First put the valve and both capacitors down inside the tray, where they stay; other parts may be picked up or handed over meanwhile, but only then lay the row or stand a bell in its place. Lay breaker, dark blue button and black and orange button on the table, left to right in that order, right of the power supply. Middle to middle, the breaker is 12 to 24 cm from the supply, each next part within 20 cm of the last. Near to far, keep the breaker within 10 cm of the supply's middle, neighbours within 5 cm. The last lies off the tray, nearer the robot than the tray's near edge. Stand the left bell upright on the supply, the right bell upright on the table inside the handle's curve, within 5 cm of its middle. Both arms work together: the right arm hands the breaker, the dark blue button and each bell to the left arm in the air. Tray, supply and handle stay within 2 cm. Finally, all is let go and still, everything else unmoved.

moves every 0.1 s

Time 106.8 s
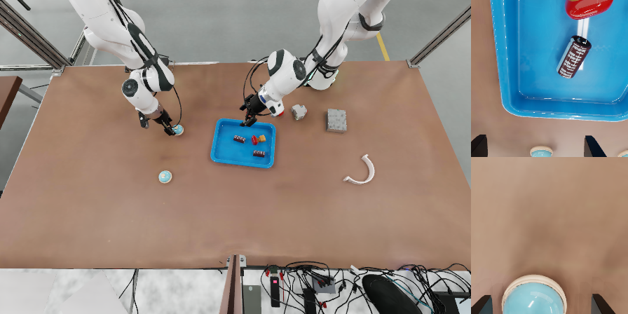C570 R408731376512599504464500593087e375570430 L501696371444583498500497400088e608571425

R503509492501500501460 L480501491503498502500
R502508495501500501460 L483503494503499502500
R500505498501500501460 L484504498503500502500
R499502499500500501460 L484505499503500502500
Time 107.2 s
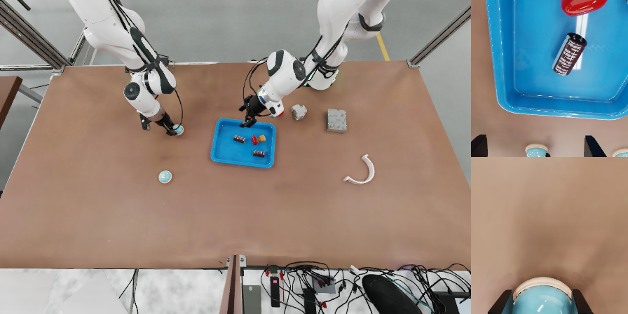C570 R409733374512599505464500593055e377571428 L501696370444583497502497400088e607571425

R498501500500500501460 L484504498503500502500
R498501501500500501460 L484504498503500502500
R498501501500500501460 L485504499503500501500
R498501501 L489505500
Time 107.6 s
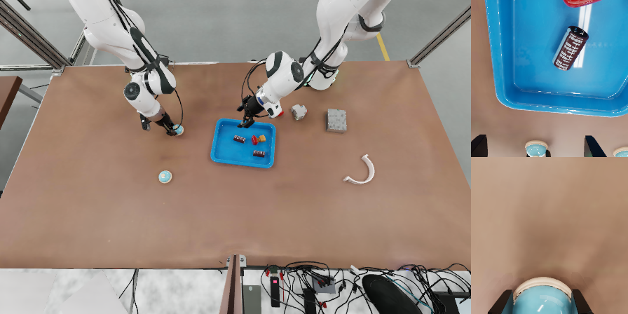C570 R409733374512599505464500593055e377571428 L498696369443582498502499400088e607572423

R498494501 L494504500
R498487501 L498502500
R498473501
R500459502 L502498500
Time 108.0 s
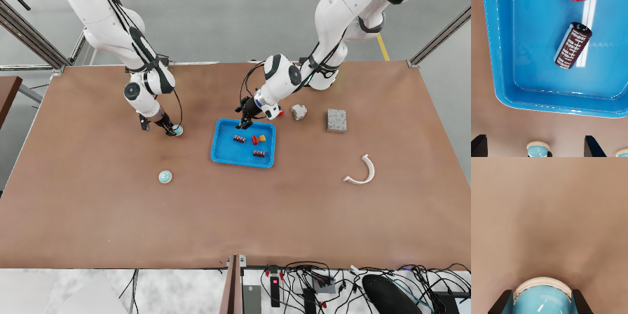C570 R408732373511599505464499593055e376571429 L496698369442582500502501400088e606574420

R512448503501502499490 L502498501
R522442504500503499490 L502498501
R546446504500506499490 L502498501
R565454504500509500490 L503498501
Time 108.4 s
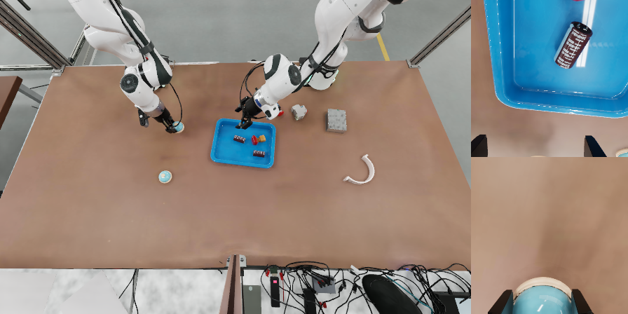C570 R413720372511599504467500594055e371567438 L496698369442582500502501400088e606574420

R582466503500512500490 L503498500
R591476501501513500490 L503498500
R593485499502514501490 L503498500
R593493495502514502490 L503498500
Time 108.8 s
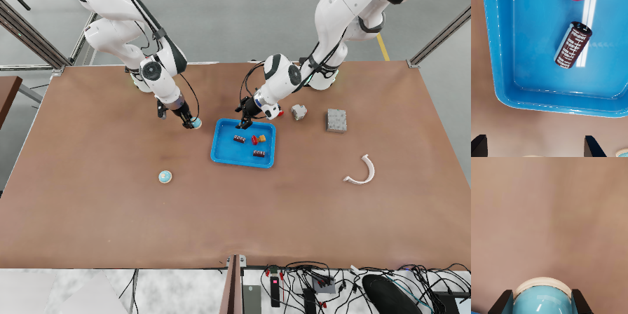C570 R439710373514599501479502598055e374567440 L496697369442582499502501400088e606574420

R592498492502514502490 L503498501
R592500491503514502490 L503499501
R581500491503511502490 L503500502
R570499492502509502490 L503501502
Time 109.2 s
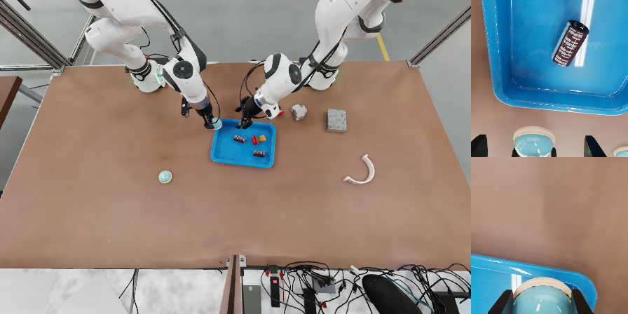C570 R469709371514599500494500600055e386573431 L496696368442582499502500400088e606573421

R552499493501506502490 L503502503
R537498494501504502490 L502502503
R522497496 L502501502
R513496497
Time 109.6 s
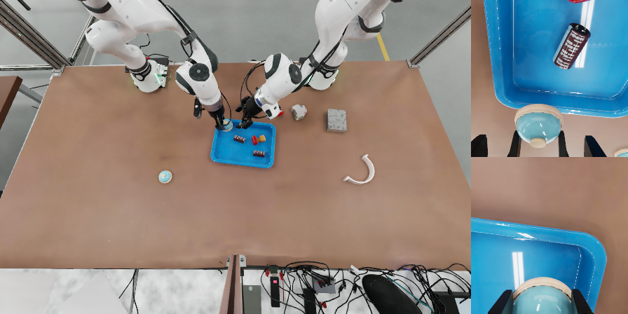C570 R481709370514599501498499600055e392577427 L497697369443582499502500400088e606573421

R506496498
R503496500
R502496501
R501496501
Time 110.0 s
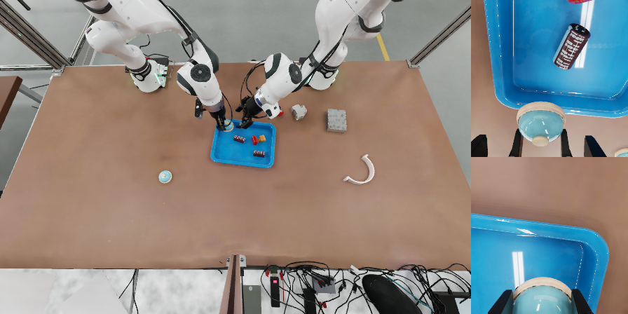C570 R482709369514599501498499600055e393577427 L497697369443582499502500400088e606573421

R501496501
R501496501
R501497500
hold
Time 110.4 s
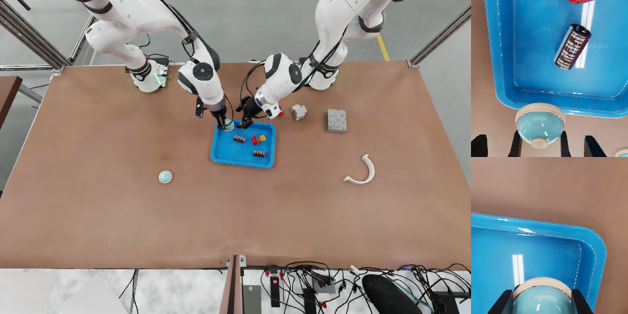C570 R482708370512599501499499600055e393577427 L497697369443582499502500400088e606573421

hold
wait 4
L494504500
L488508500
L484512500
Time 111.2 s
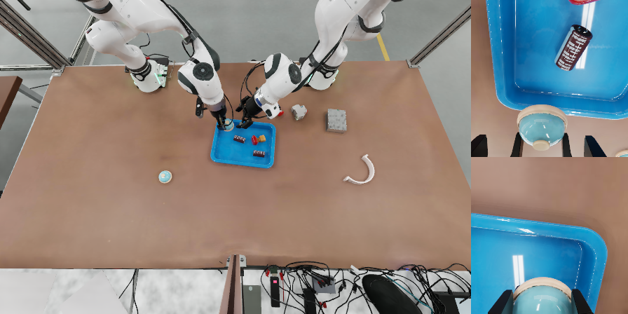C570 R482708369512599501499499600055e393577427 L497698370444583499502501400088e606573421

L480516499
L478518497
L476522494
L476525493
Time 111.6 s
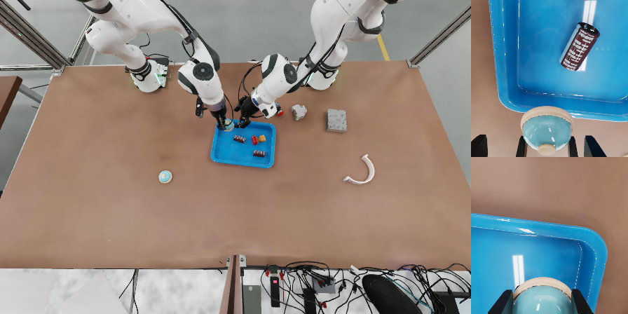C570 R482708369512599501499499600055e393577427 L494700371444583499502500400088e604574421

L475527492
L477524492
L479521493
L483516493
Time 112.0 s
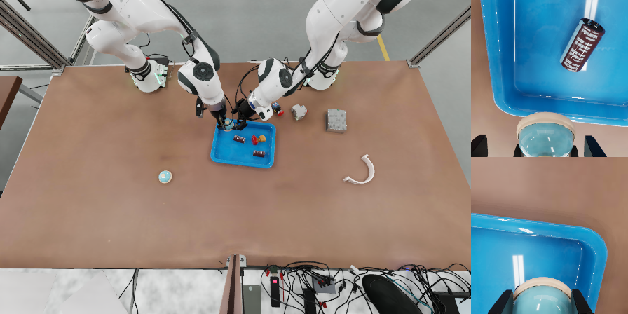C570 R482708369512599501499499600055e393577427 L491704371444583500502501400088e601577416

L486513493
L488510493
L488510493
L488510494
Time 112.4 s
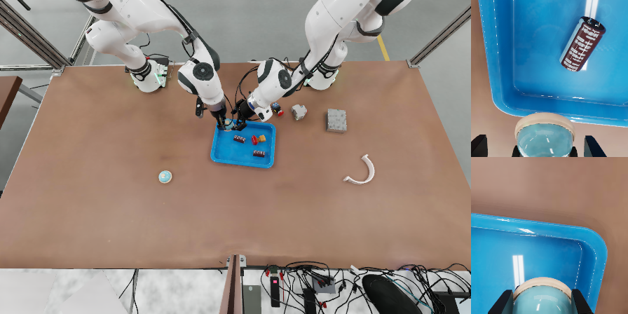C570 R482708369512599501499499600055e393577427 L490705371444583500502501400088e600578415

L489510494
L490510496500500502460
L493510498501501501460
L496507500501501501460
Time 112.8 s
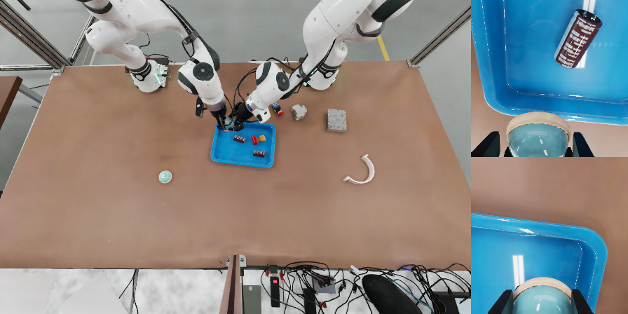C570 R482708369512599501499499600055e393577427 L488706369443582499502500400069e600580413

L498503500500501501460
L500500501500501500460
R501499501 L501498501499500500460
R502498501 L502498501499500500460
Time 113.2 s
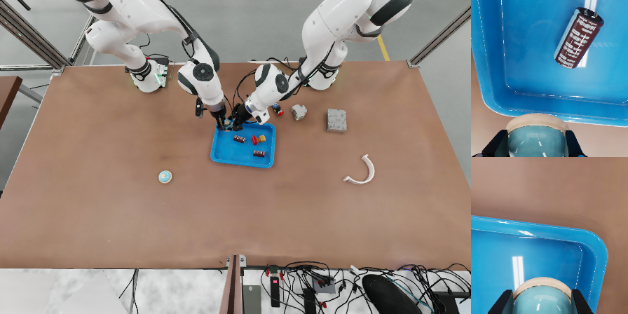C570 R482709369512599501499499600055e393577427 L487708369443582500502501400055e599582411

R502498501 L502498501
R502498501 L502498501
R502498501 L502498501
R502498501 L502498501
R502498501 L502498501
R502498501 L502498502
R502498501 L502498502
